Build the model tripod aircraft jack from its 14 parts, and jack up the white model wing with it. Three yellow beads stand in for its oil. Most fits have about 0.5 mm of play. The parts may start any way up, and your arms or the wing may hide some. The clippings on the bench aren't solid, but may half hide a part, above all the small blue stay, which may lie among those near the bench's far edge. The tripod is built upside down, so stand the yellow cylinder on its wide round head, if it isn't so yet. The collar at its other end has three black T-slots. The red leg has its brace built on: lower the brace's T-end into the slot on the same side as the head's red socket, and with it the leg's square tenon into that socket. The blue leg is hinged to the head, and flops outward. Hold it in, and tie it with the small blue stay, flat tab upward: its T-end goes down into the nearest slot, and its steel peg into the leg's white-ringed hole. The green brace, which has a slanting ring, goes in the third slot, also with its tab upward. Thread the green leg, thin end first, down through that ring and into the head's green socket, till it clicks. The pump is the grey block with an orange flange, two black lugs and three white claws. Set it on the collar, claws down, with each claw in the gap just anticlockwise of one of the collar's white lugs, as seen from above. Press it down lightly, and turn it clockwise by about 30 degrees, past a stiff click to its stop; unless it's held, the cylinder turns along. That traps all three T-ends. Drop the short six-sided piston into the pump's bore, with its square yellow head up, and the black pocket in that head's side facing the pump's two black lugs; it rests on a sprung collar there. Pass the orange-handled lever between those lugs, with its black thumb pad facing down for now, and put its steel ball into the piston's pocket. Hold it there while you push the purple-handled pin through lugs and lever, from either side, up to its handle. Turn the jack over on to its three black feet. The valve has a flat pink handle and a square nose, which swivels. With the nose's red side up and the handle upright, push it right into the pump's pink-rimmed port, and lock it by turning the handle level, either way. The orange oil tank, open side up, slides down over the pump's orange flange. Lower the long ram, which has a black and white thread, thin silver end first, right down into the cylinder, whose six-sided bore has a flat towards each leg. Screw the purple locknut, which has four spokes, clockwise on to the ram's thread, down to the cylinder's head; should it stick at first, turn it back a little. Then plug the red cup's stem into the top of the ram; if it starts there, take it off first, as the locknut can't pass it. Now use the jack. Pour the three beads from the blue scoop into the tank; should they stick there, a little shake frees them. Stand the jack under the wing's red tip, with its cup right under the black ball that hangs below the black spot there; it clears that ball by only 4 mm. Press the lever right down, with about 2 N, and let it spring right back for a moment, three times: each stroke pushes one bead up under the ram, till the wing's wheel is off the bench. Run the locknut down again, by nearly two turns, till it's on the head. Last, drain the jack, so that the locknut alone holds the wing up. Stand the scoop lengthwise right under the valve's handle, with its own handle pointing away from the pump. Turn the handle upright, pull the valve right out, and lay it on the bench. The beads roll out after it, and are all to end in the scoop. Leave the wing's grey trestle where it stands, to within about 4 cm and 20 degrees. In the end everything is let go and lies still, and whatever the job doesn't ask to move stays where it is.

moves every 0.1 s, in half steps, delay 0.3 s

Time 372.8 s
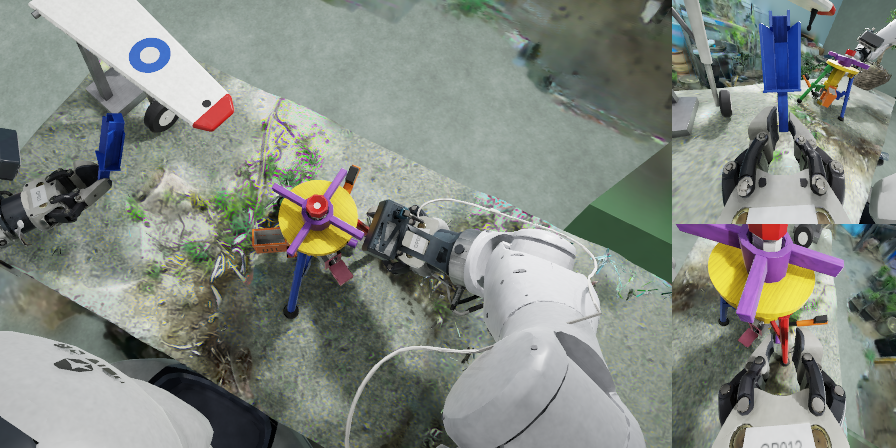C569 R511708328424549543538481590026e538615257 L419708348591495542539472412012e319662276

R490506507
R492506506
R492506506
R492506506
R493506505
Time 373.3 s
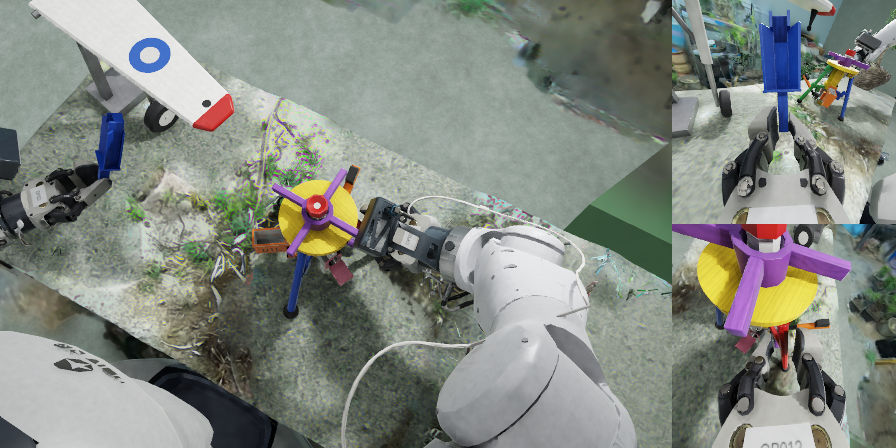C569 R509710330424549543538480590026e537616258 L419708348591495542539472412012e319662276

R498504504502500499474
R500502503502500499474
R501500502500500500485
R500500500500500500487
R500500500500500500487
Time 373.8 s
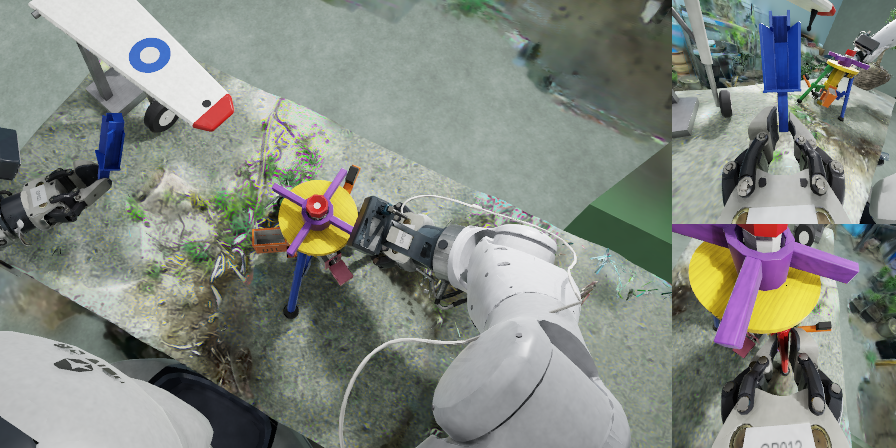C569 R507711331424549543538480590014e536617259 L419708348591495542539472412012e319662276

R500500500500500500487
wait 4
R497500502500508500490
R491498504500514500490
R482498503500524500490
R475498503500530500490
R471498501498532501490
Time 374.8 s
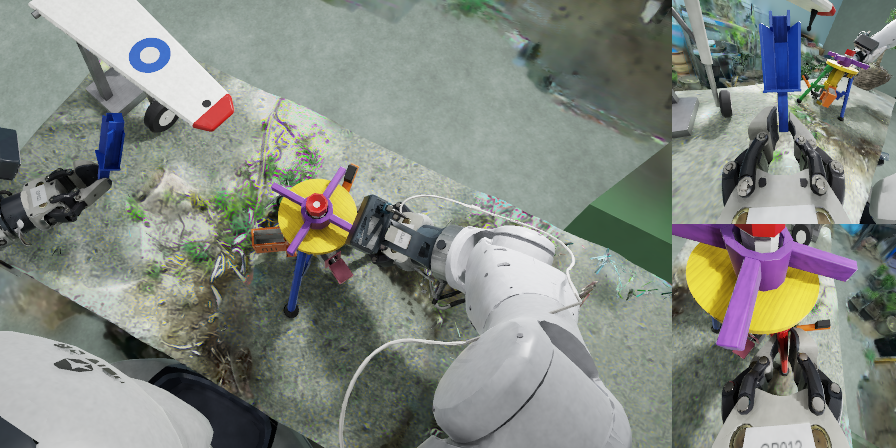C569 R507711331426549546541480589013e536616258 L419708348591495542539472412012e319662276

R470498499498532501490
R468498500500532503490
R467498499500530503490e510490483
R466498500498530501490e510496486
R464498501498532501490
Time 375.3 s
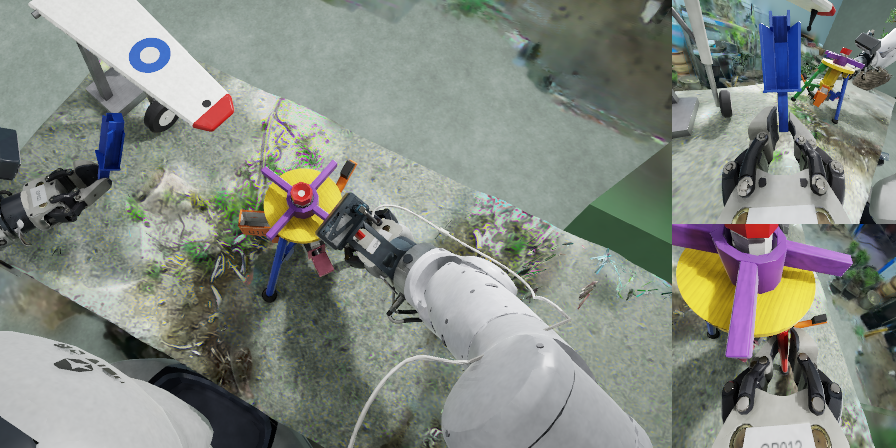C569 R502711333442549565565479573013e537610255 L419708348591495542539472412012e319662276

R462498502500532503490
R462498502500530503490
R461498503500530503490
R456498504501530502490
R455498505501530502490
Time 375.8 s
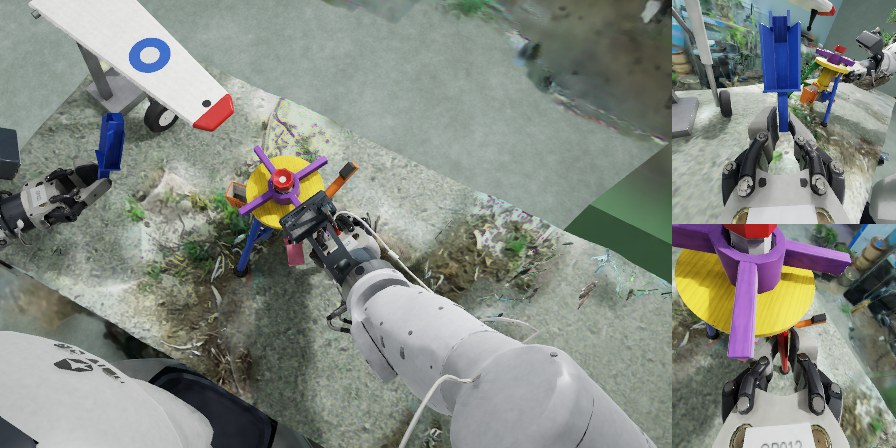C569 R496711334464549579584479551013e538609254 L419708348591495542539472412012e319662276

R453498506500530503490
R454498508500530503490
R454498508500530503490
R453498509500532503490
R451498510502532503490e454542550
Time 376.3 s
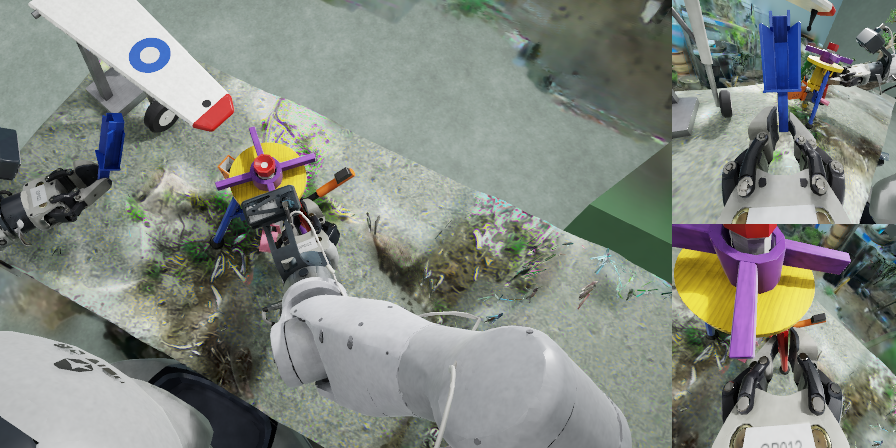C569 R488711336489549586595479524013e536616259 L419708348591495542539472412012e319662276

R450498513502530503490e413502567
R453498514500526500490
R468498510500516500490
R478498511503514500490
R480498509503516500490e446494524
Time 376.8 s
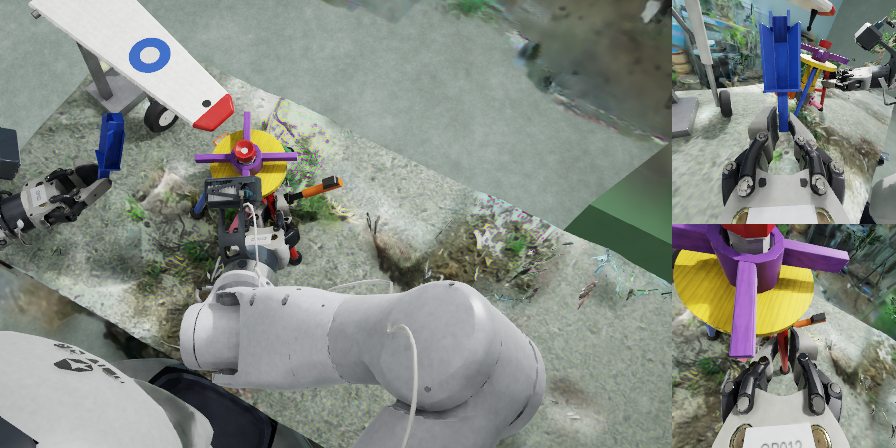C569 R478711338515550586598480495013e525624270 L419708348591495542539472412012e319662276

R475498510500514500490e445492522
R479498508500510500490
R486498505501508502490
R487498506501506502490e455480510
R487498506501508502490e444470511
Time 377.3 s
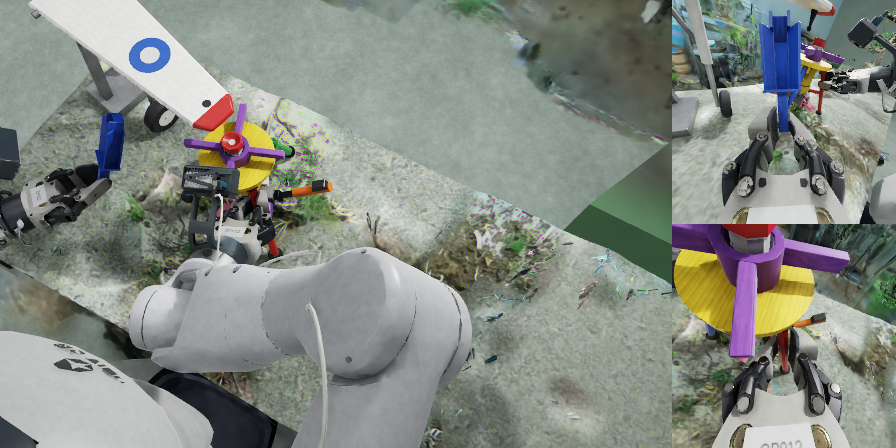C569 R473711340527549583596479481013e511623277 L419708348591495542539472412012e319662276

R489498505502508499490
R489498505502508499490
R492498506e455478502
R493498505e464476501
hold
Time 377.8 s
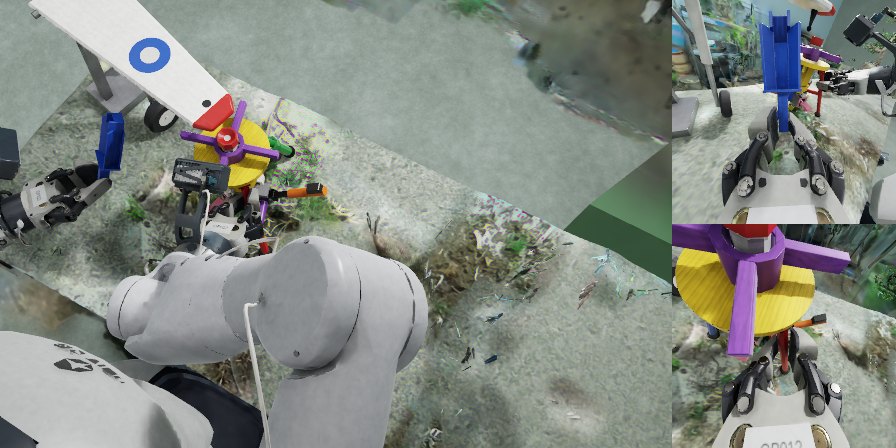C569 R470711341533549580594480474013e502621279 L419708348591495542539472412012e319662276

hold
hold
R497500507500504500490
R491500511500508500490
R486498515500508500490e450486501
R485498513500506500490e447482498
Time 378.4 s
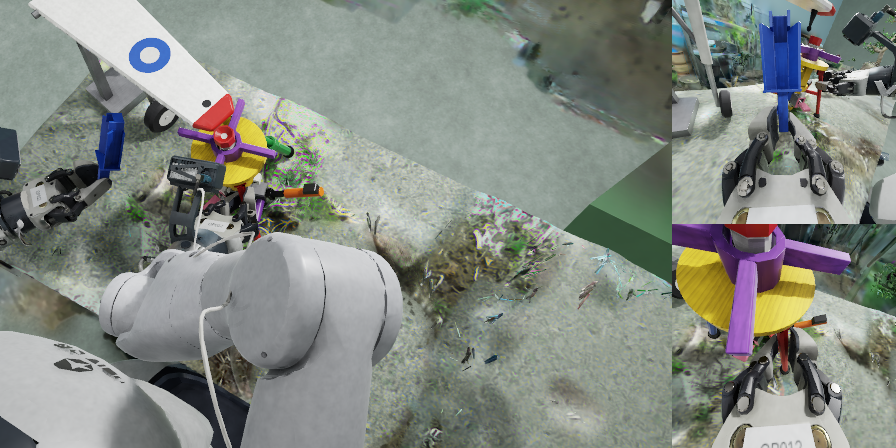C569 R469711342534549580594480472013e497618279 L419708348591495542539472412012e319662276

R488498511
R493498507
R495498506501504502490
R493498507
R490498510503504500490e476500500
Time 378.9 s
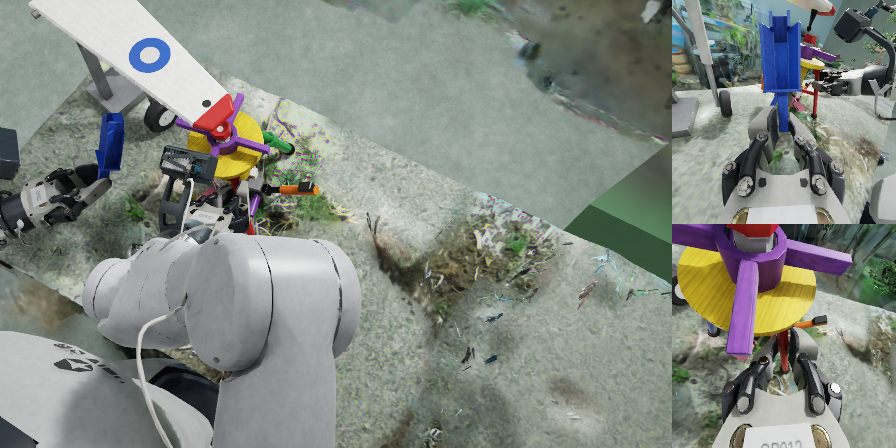C569 R467711344538550578592479467013e489617280 L419708348591495542539472412012e319662276

R490500510e476500500
R493498507
hold
hold
hold
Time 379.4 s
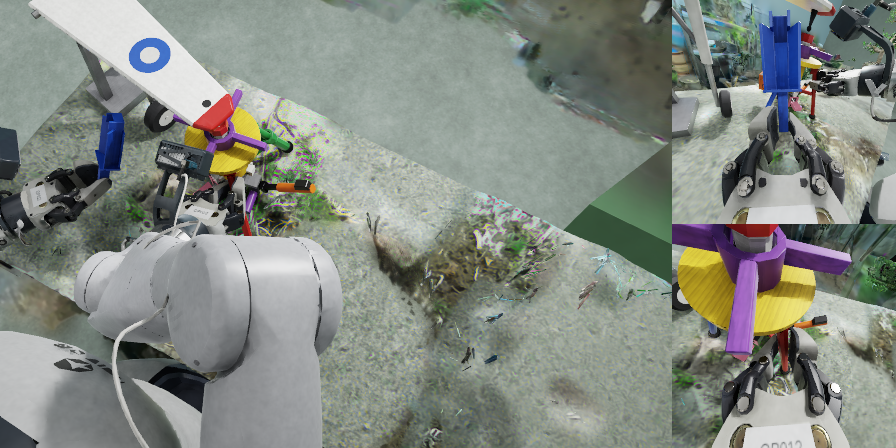C569 R465711346541549577591480465013e485617280 L419708348591495542539472412012e319662276

R498500501
R498502501
R498502501500502500514
R500502500500502500514
R500502500500500500512
hold
R500502497
R502502496
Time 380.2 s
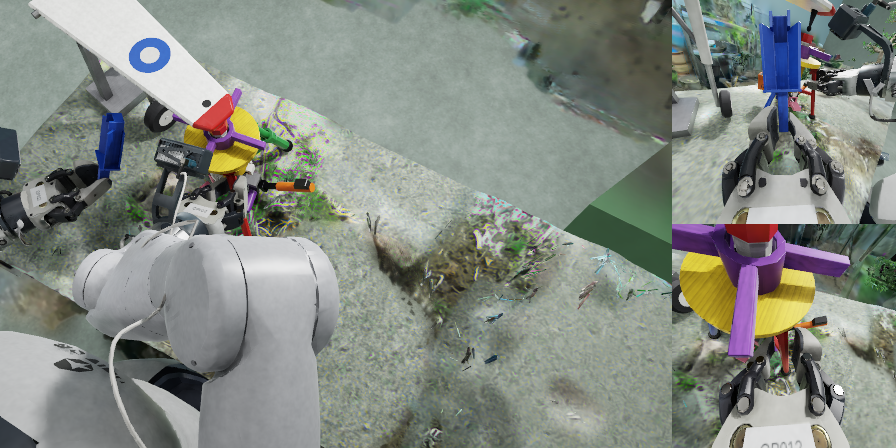C569 R465710346541548577591480464024e485617280 L419708348591495542539472412012e319662276

hold
R494492487
R489486478
R484482477
R488490486
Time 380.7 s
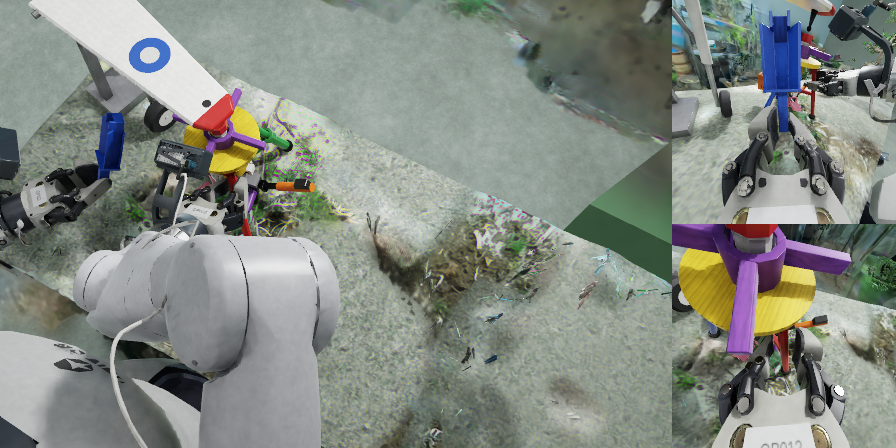C569 R465711345541549577591480464026e485617280 L419708348591495542539472412012e319662276

R490490490
R492490489
R492490489
R493492490
R493492493
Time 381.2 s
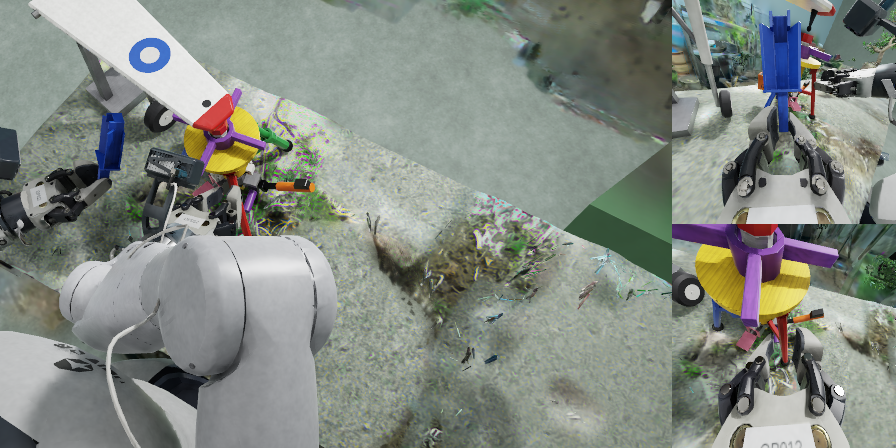C569 R463708341541549577591480464026e484615279 L419708348591495542539472412012e319662276

R493492493
R494492492
R495492493
R496494498
R497496500
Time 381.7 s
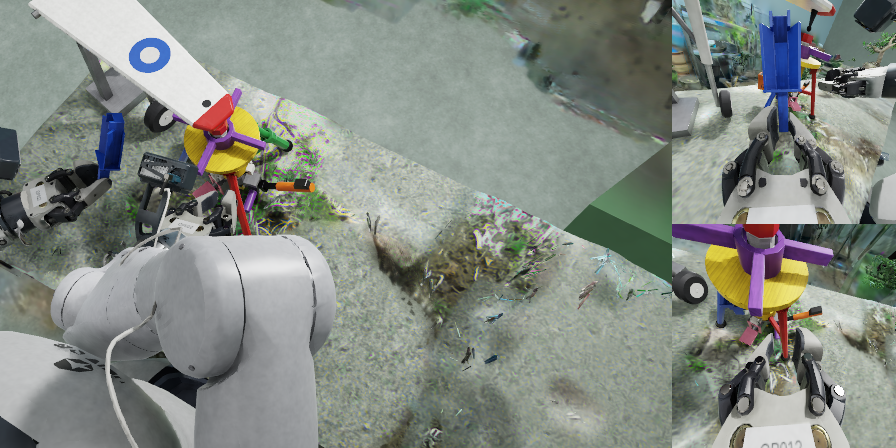C569 R462707339541549577591480464026e484614279 L419708348591495542539472412012e319662276

hold
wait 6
R510500493498494511474
R521498485497486524474
R544504479493480539485
R551512476491476550500
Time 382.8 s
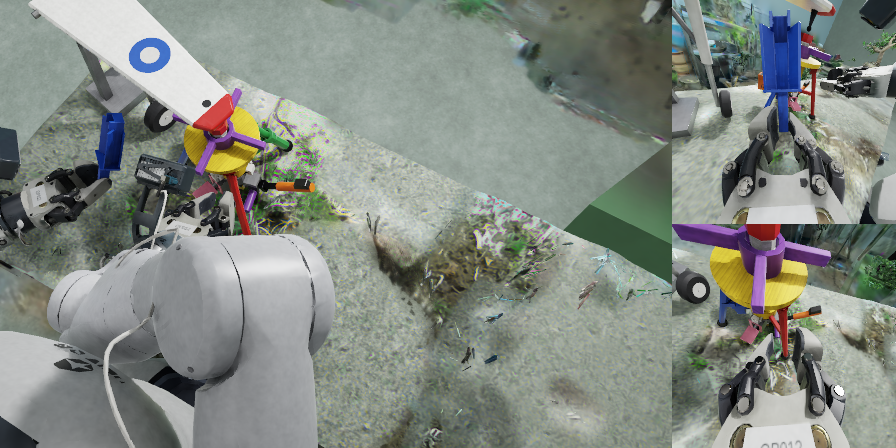C569 R461706338539549578592482465020e487613278 L419708348591495542539472412012e319662276

R569516483489480554500
R573516492489482554500
R600496513493488549500
R621480525492494545500
R615474534475500530500
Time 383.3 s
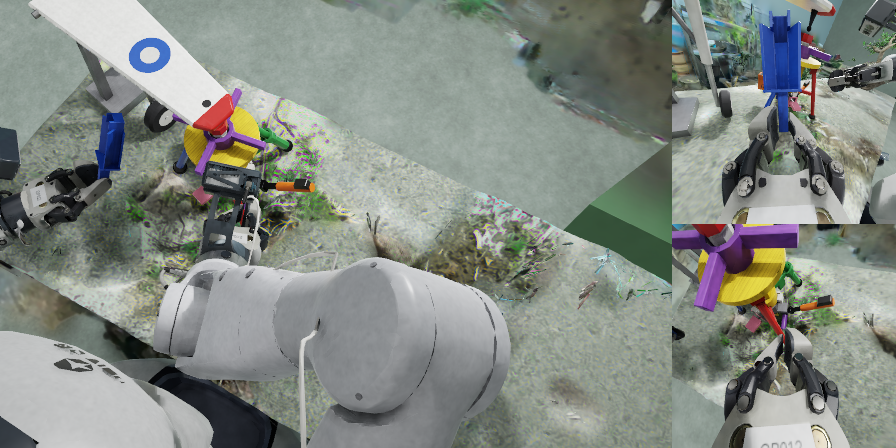C569 R469707335499561579597520485000e516607268 L419708348591495542539472412012e319662276

R597478537457500518500
R543494558453510514500
R508522573454524511500
R472542564463520509500
R473544556476518507500
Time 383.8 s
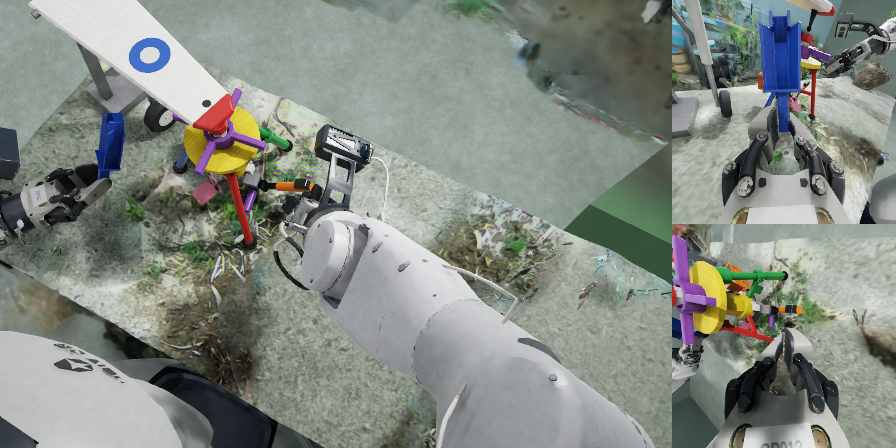C569 R491705340475575561586546479000e533603253 L419708348591495542539472412012e319662276

R486530529488510504500e483536532
R495512511
hold
hold
hold
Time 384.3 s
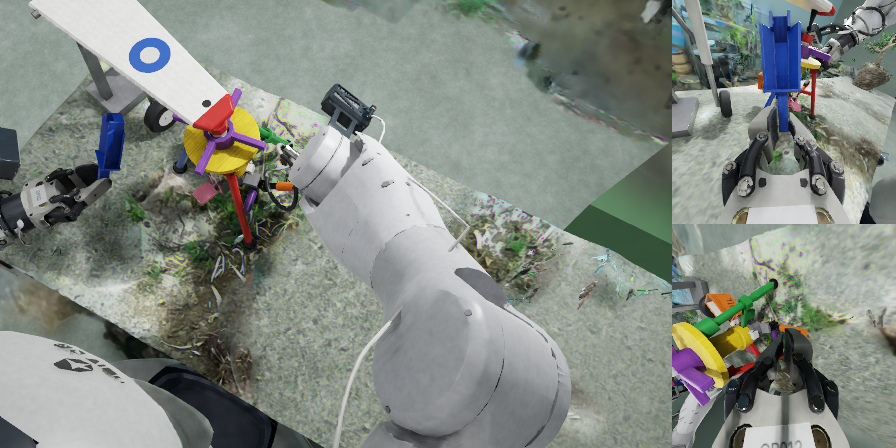C569 R488712352477587544579543457000e525610265 L419708348591495542539472412012e319662276

R502502499
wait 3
R508522497
R515544497
R520554491
R520544491
R516530491
R513524494
